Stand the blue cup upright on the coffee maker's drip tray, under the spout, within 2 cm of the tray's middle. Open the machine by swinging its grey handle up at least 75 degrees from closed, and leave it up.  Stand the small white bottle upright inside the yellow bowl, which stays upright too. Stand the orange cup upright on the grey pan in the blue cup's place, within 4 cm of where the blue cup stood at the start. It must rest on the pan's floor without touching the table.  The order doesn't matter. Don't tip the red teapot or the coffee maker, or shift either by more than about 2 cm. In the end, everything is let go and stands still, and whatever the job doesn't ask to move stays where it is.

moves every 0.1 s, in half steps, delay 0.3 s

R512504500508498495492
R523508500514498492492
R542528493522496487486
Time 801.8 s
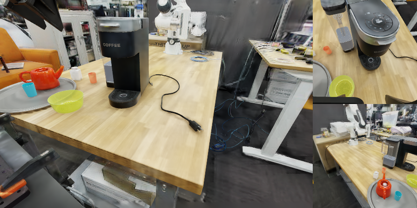C530 R435509357540566564585499448074

R553554490522492487488
R559570496522490487481
R556576504521486489490
R529566501511486497494
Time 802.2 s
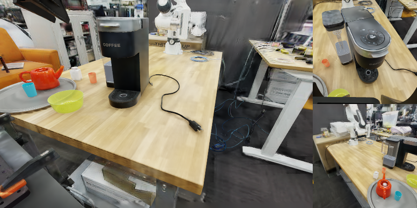C530 R442506359547550573585499447053

R526570511513484498492
R538574526519484495484
R544584531522486495483
R538596534521486501490
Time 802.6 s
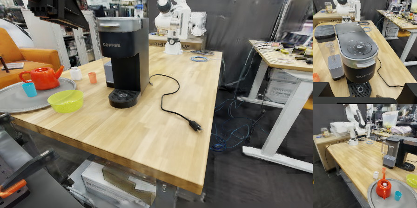C530 R453508360550530581586498449033

R518588536519486504485
R506580536515488509500
R498570538505492515500
R496562542497496517500
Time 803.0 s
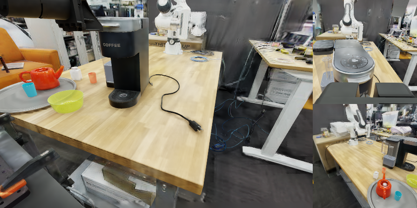C530 R463510368547504588588494453001

R495540539493498515500
R501508538498500508500
R507486523
R507486511497502505500
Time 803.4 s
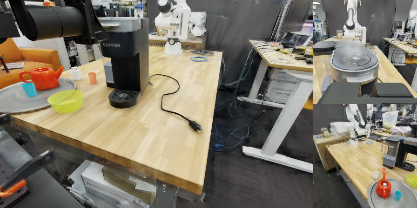C530 R464516374543500590590498457000

R504480505495502509500
R502458504497502505500
R503436507
R505414510505502496500
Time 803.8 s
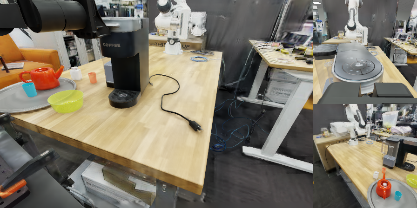C530 R464513377543502590590499457000

R506398518509502494500
R508390526510502492500
R509392536511502490500
R508406540510502492500
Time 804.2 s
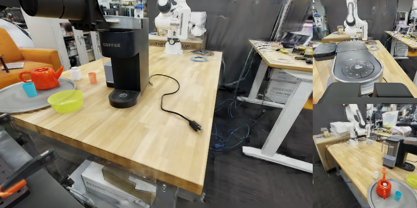C530 R464507377543509590590502457000

R506464532
R509520517493504508500
R510544511491504511500
R508542510492502509500
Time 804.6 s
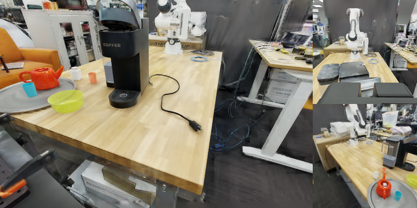C530 R464487381542498591591498458000

R506534509493502508500
R506534509493500508500
R505528508494500506500
R501516505
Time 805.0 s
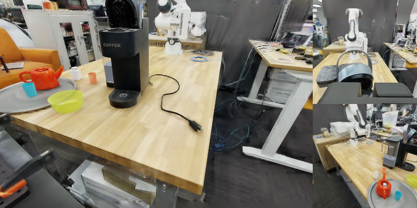C530 R465487381543499590590499457000

R499504502
hold
hold
hold
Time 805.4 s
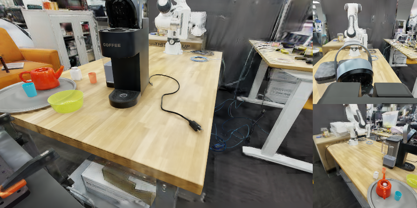C530 R466491382543503590590500457000

R478514501500500500514
R456528499499498502507
R434544497499496502511
R424550491499496502500
R423542488500498500508
R422538486500498500507
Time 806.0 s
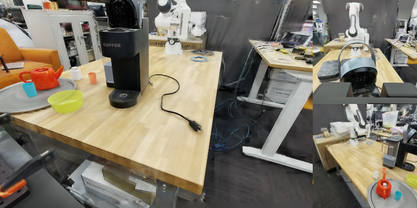C530 R460496384542504591591500458005

R425540485500500500509
R428542484500500500500
R449532483
R451534484500502500510
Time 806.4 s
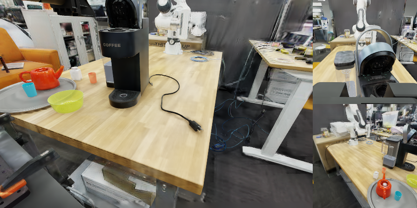C530 R448502385538505592592500462021

R444536485501502498510
R429544485500500500500
R449536483
R455536482500502500509
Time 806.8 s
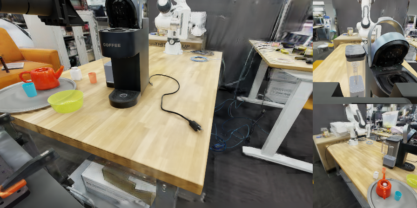C530 R438508385537506593593500463030

R449536483500502500509
R432546485500500500505
R451536484
R456538483499502502509
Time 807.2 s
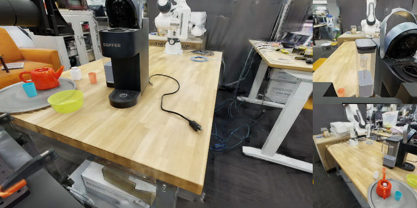C530 R428515385535507594594500465038

R452540483500504500509
R437552485497500501505
R455548485
R462556486495504501509
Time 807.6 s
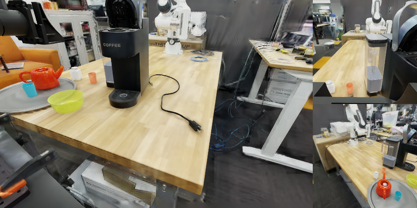C530 R418520385532506594595500468048

R454560486495504501509
R438574486492500502505
R459562482492502502500
R464560483493504500510
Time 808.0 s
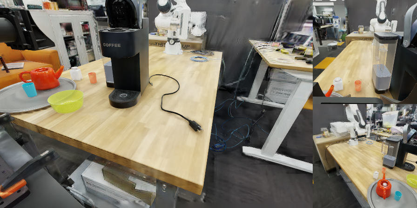C530 R408524386530505595595500470057

R457558486495504501510
R441570485493502500505
R461562483491502499500
R466560482491504499505
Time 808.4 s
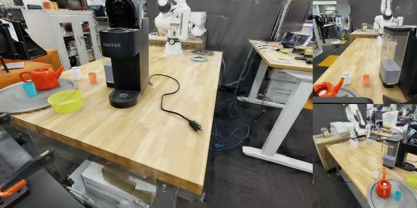C530 R398531386528505596596500472067

R462556486495504501505
R444566487493502500500
R464556485491502499500
R468550488494504499500
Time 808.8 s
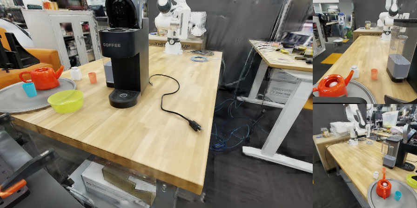C530 R388538386526507596597500474072

R459542494500504500500
R444556496497500501500
R461540500
R469530505
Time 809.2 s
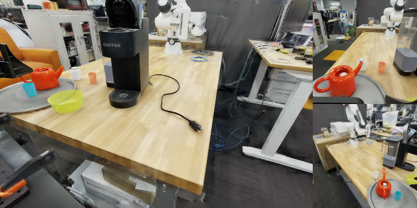C530 R378547386524509597597499476074

R472524508503504502500
R467530508
R472530504500500500500
R479522504
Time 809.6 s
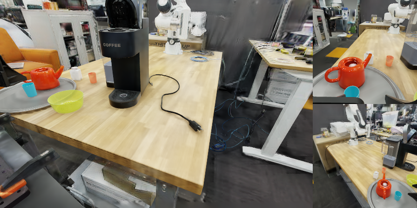C530 R369555387523510597597498478074

R489512503
R495510504
R496508507
R495512509
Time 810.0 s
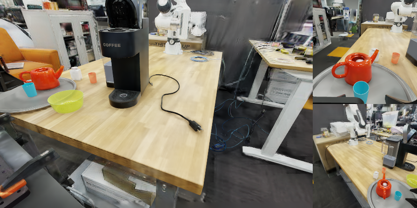C530 R364560387522511597598498478074

R495512509
R495512509
R495512509
R497508505
